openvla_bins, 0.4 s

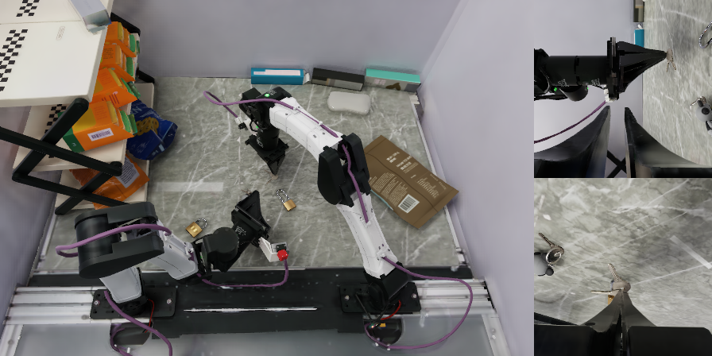R 16 -28 1043, -7 53 85, 77 -51 38, 1. L -24 52 907, 61 -62 49, -8 57 82, 15. Camera 943, 4 -51 -86

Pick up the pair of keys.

130 136 102 108 181 208 0 128 128 128 128 128 128 40
